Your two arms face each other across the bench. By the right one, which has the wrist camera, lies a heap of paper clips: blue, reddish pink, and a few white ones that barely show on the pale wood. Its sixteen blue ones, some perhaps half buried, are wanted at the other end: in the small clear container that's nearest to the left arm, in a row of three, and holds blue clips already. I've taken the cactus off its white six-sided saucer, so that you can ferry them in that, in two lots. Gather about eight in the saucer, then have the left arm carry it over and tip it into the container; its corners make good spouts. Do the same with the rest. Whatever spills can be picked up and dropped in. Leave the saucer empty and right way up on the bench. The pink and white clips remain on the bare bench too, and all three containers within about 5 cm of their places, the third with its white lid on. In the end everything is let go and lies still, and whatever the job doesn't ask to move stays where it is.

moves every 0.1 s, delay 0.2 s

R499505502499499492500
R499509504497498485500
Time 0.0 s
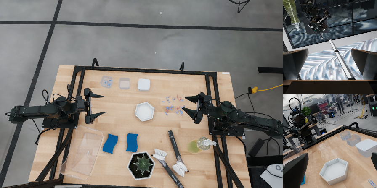C568 R558709325405509531532539586080 L459708323599498513487482598080

R498516506495497474500
R497522508494496467500
R498523510494495464500
R498524509494495464500
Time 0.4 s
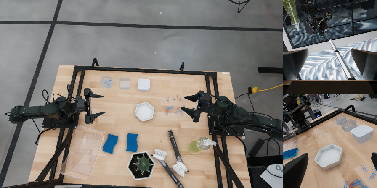C568 R558715327413541526541534585080 L459708323599498513487482598080

R498523509493495464500
R499523509493495464500
R500524510493496464500
R500523509494495464500
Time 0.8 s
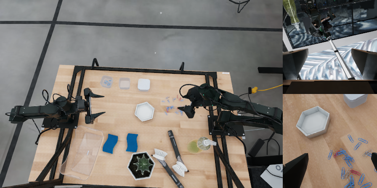C568 R557724330439578514548522585080 L459708323599498513487482598080

R501522509494496465500
R501521509494496466500
R501516506495497475500
R500510505497498484500
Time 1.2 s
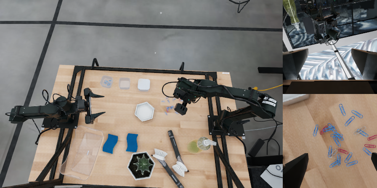C568 R557735334489599500549505587080 L459708323599498513487482598080

R500504502499499493500
hold
hold
hold
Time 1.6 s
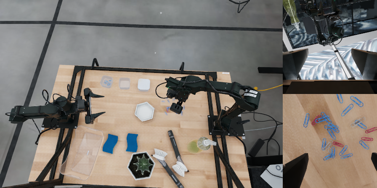C568 R557738334503600497548501588080 L459708323599498513487482598080

hold
R489511506500494500460
R478521513500489500460
R465535520501481499460
R457542524501477499473
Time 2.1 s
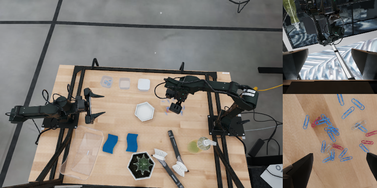C568 R554742337503600498541501591048 L459708323599498513487482598080

R465535519501481500485
R477522513501488500495
R490510506500495500500
R496503502
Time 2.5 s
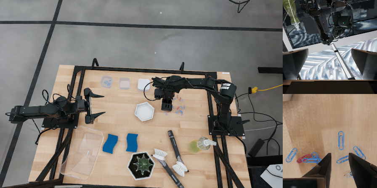C568 R542755344503600499518501598022 L459708323599498513487482598080

hold
hold
hold
hold
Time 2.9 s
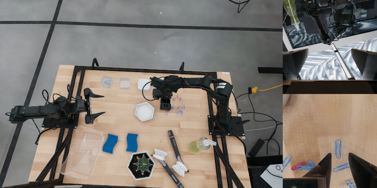C568 R541757345504600499515501599021 L459708323599498513487482598080

R501504499
R502509499500500499500
R502512499
R501511500
R500508500
R500506500
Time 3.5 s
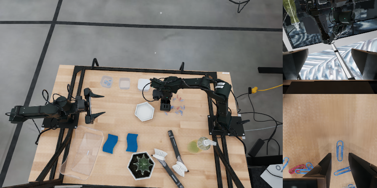C568 R541760344505600499515501599021 L459708323599498513487482598080

R501504500
R501503500
R501503500
R501503500
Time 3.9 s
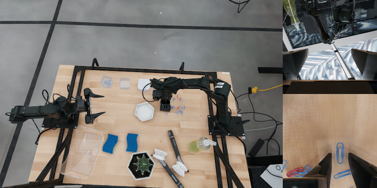C568 R541761344504600499515500599021 L459708323599498513487482598080

R501503499
R501503500
R500502500
R501503500
R501503500
R501503500
R501503500
R501503500
R501503499
R501503500500500499480
R501502500500500499480
R501503499500500499491
R501503499500500499494
R502502499500500499494
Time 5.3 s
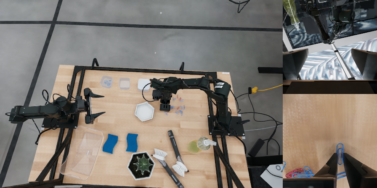C568 R541761345504600500515500599008 L459708323599498513487482598080

R502502500499500499494
R501491499
R500479497
R485471489500511500494
R471468479500521501494
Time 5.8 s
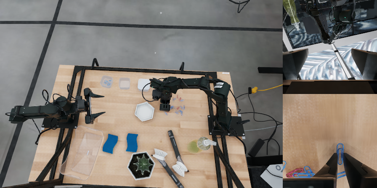C568 R541759345505600499515500599008 L459708323599498513487482598080

R459479471500527502494
R456491468499526501494
R457504469499526501494
R460512471499526500494
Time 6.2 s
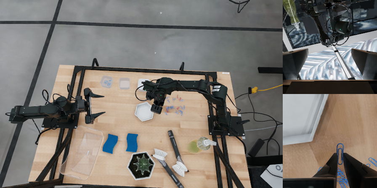C568 R525750335505600498546500589007 L459708323599498513487482598080

R472515480499518500494
R483513488500510500494
R493507496
R497501499
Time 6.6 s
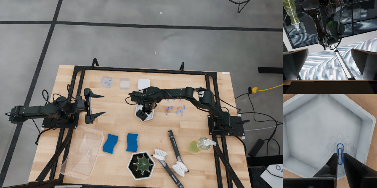C568 R514756327505600496567500575007 L459708323599498513487482598080

R499498500
hold
hold
hold
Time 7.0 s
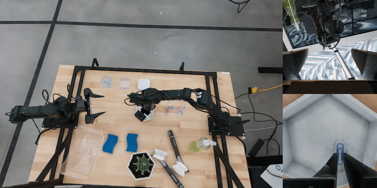C568 R513757326505600496568500573007 L459708323599498513487482598080

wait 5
R506490504500502500514
R513481507500504500511
R528485517500512501508
R541493524500519500500
R547501529500523500500
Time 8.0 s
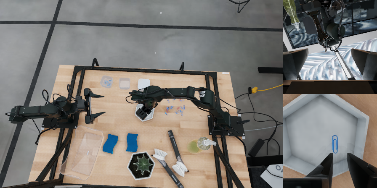C568 R516752328504600496571500571018 L459708323599498513487482598080

R548504529500523500500
R547512528499523500500
R545518527499523501500
R532519519500518501500
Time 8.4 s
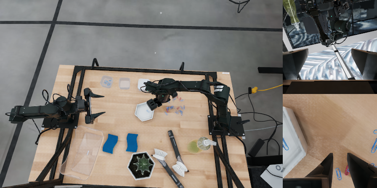C568 R537752341503600495591499542018 L459708323599498513487482598080

R520517512500513500500
R509514505500506500500
R503512502
R500509500
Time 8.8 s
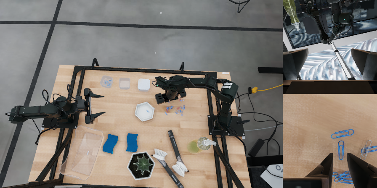C568 R547758347501600495597500525018 L459708323599498513487482598080

R500507500
R500504500
R500502499
hold
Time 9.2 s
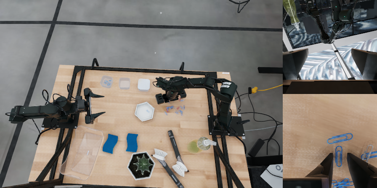C568 R547761347501600495597500524018 L459708323599498513487482598080

R500502499
hold
R500501500500500500483
R501502499500500499483
R500502500500500500494
R500502500499500500494
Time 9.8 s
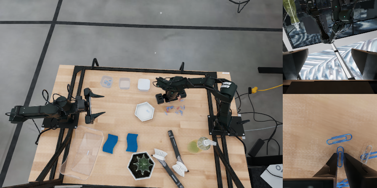C568 R547761348501600496597500524008 L459708323599498513487482598080

R501502498499500499494
R499487498
R497473498
R476469489500484500494
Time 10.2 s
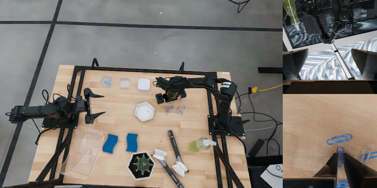C568 R546760348501600496597500524007 L459708323599498513487482598080

R456473479500468500494
R443484473501460500494
R441492472501460500494
R442504474501461499494
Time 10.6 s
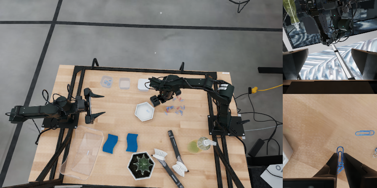C568 R532750340503600496583500556007 L459708323599498513487482598080

R445511476501462499494
R462515483501474499494
R478515490500485500494
R491509496500495500494
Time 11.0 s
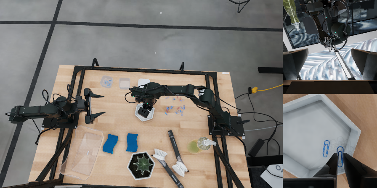C568 R513753331505600497549500587007 L459708323599498513487482598080

R497503498
hold
hold
hold
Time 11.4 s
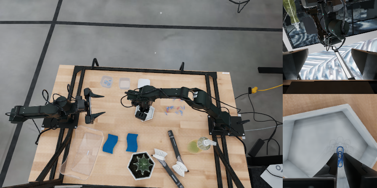C568 R510756329505600498542500591007 L459708323599498513487482598080

hold
R506490505500497500514
R513481509500494500511
R530483519501481500508
R544493526501470499500
R550501531501465499500
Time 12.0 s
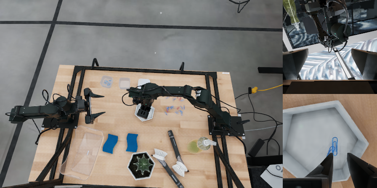C568 R516751333505600498533500594018 L459708323599498513487482598080

R550504532501465499500
R548511531502465499500
R547517530501465499500
R534518522501473499500
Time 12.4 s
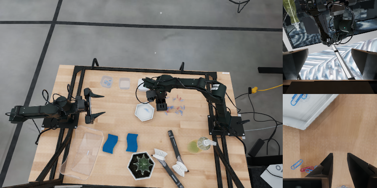C568 R534752343506600500490500599018 L459708323599498513487482598080

R522517514501481500500
R509514505500491500500
R503512502
R499509499
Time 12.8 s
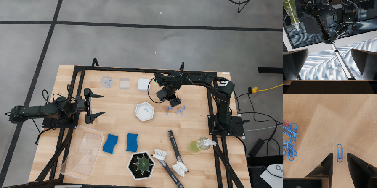C568 R548759352505600502456500590018 L459708323599498513487482598080

R499507499
R499503500
hold
R501502499
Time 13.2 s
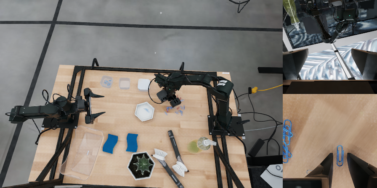C568 R548761351505600502456500590018 L459708323599498513487482598080

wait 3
R500501500500500500483
R501502499500500500483
R501502499500500500494
R501501499500500500494
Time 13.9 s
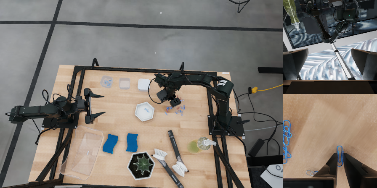C568 R548761352504600502456500590007 L459708323599498513487482598080

R501502499500500499494
R500489498
R499476498
R484470487499498500494
